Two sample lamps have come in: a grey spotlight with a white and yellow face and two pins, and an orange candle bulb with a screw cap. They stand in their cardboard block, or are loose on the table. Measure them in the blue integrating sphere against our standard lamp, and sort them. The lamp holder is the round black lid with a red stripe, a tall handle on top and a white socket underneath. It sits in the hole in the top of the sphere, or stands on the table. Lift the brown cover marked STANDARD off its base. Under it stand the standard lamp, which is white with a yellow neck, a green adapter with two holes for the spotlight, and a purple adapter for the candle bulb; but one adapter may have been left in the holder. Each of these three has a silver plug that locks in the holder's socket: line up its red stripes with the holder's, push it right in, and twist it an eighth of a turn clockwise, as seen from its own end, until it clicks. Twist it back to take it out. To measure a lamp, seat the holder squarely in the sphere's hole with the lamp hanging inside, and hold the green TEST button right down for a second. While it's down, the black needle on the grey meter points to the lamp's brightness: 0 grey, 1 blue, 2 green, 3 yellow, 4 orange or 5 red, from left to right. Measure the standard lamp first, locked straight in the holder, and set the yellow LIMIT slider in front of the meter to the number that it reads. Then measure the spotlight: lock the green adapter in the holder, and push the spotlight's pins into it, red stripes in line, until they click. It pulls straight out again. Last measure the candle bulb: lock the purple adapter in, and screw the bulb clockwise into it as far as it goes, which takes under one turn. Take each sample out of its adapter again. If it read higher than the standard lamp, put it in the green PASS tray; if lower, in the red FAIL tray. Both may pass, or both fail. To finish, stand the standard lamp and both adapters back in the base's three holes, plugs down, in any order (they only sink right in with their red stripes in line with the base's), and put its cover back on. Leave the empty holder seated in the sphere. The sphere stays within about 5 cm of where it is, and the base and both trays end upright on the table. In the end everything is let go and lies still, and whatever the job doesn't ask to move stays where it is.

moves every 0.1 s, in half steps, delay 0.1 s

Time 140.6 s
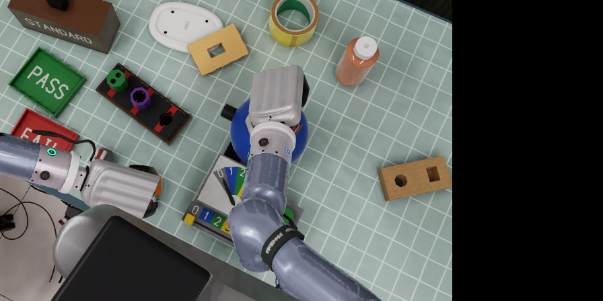C578 R521719313499600506499494600025e546640230 L462734281500600499592500461044e387634279

R504518500
R504514500
R504514500
R503514501
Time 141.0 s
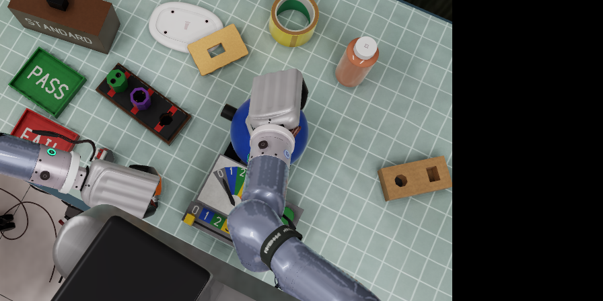C578 R521722313499600506499494600025e546642230 L462734281500600499592500461044e387634279

R502514499
R502510499
R503506501
R502504499
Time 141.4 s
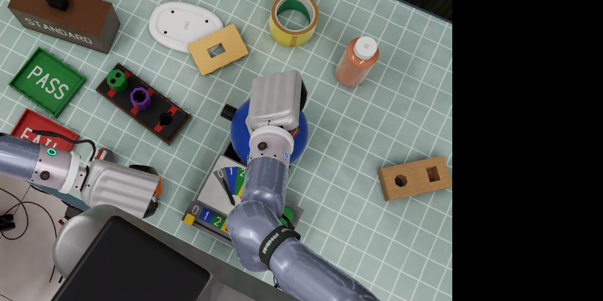C578 R521724313499600506499494600025e546644231 L462734281500600499592500461044e387634279

hold
hold
R502500504487494497490
R504500509476490496490
R503502505484496504490
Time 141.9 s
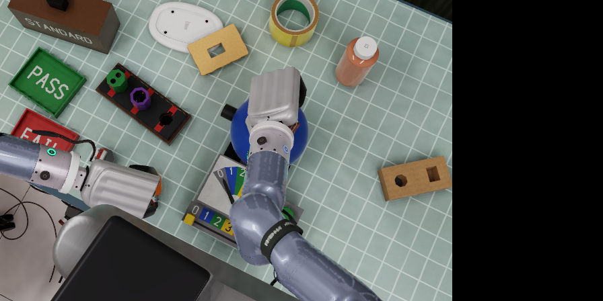C578 R521724315502600498493502600025e545642231 L462734281500600499592500461044e387634279

R502504499494502505490
R500506496
R500506496
R500506496
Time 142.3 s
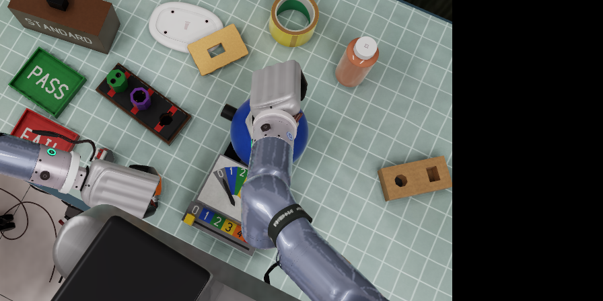C578 R522723315500600496494504600025e543640231 L462734281500600499592500461044e387634279

R500506496
R500506496
R500506496
R499506494505502502490
R500508491511504504490
R500506491
R500506496
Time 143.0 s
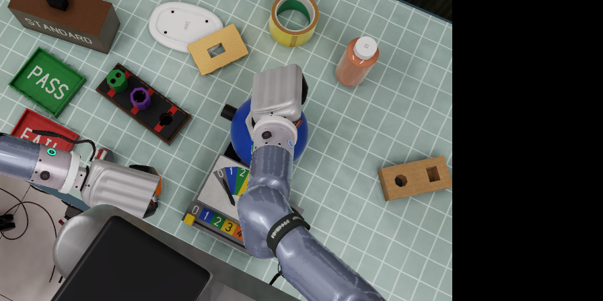C578 R522724314499600502495498600025e545641231 L462734281500600499592500461044e387634279

R500504496
R498504496
R498504496
R500504496
R499504498
R499504498
R499504498498500501532
R499504498498500501532
R499504498498500501522
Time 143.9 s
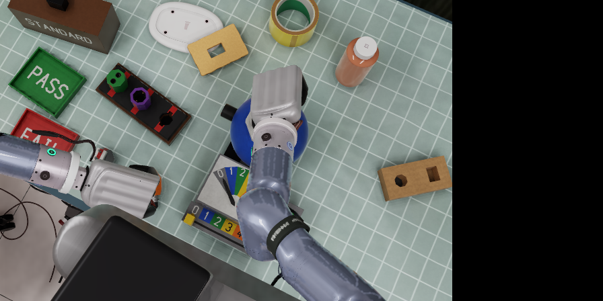C578 R522724314499600501496499600035e545642230 L462734281500600499592500461044e387634279

R501498502500500500507
hold
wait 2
R500454496
R502412490501502502500
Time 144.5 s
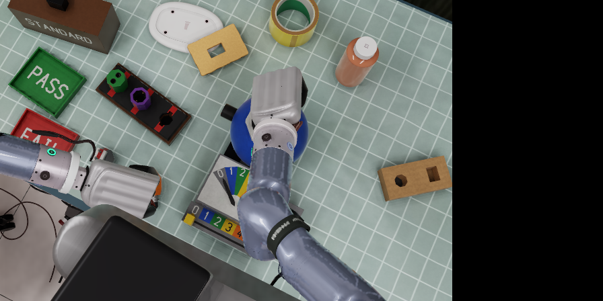C578 R522724313498600500496500600046e546641230 L462734281500600499592500461044e387634279

R505446473504508509489
R508508449504512516489
R516542434499512516500
R517538440501512515489
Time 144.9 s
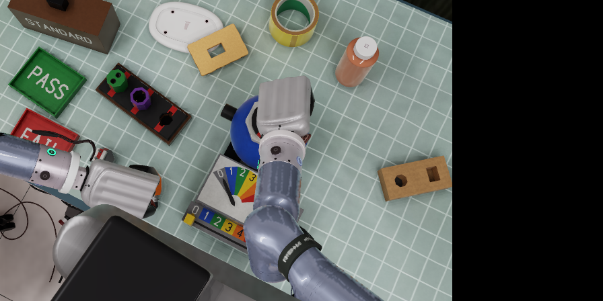C578 R522716307490599503502497600042e550636225 L462734281500600499592500461044e387634279

R519556426496512515489
R519568417493514517500
R510524466502506508500
R507524465502506508488
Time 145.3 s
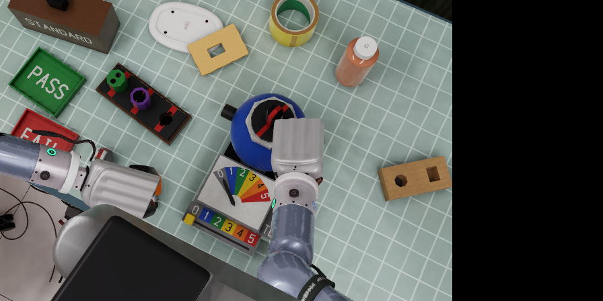C578 R525726294479598504511498599029e559642220 L462734281500600499592500461044e387634279

R507532452503510514488
R514544437501512515500
R509526464502508508500
R507526465500506509493
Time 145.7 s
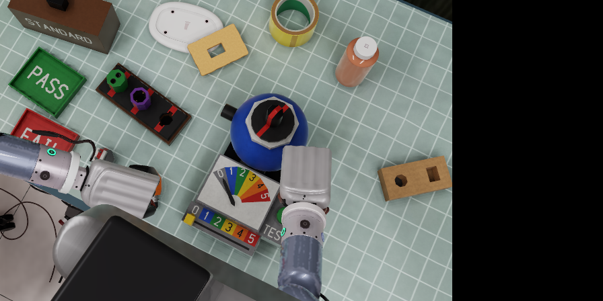C578 R527732286471595507517498598017e565648215 L462734281500600499592500461044e387634279

R508532454503510514493
R514548437501512515500
R506528463500506509500
R505536478501504506494
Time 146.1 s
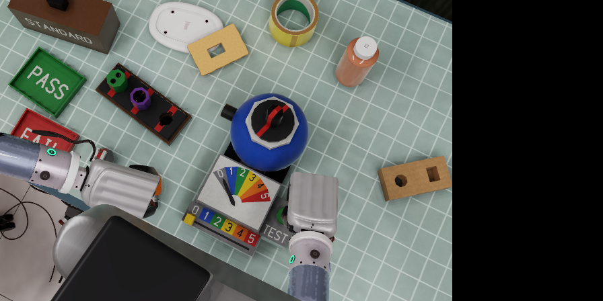C578 R529739276463592510524499597008e569657209 L462734281500600499592500461044e387634279

R503550483503504505494
R505548478498504505500
R501538493
R501538502
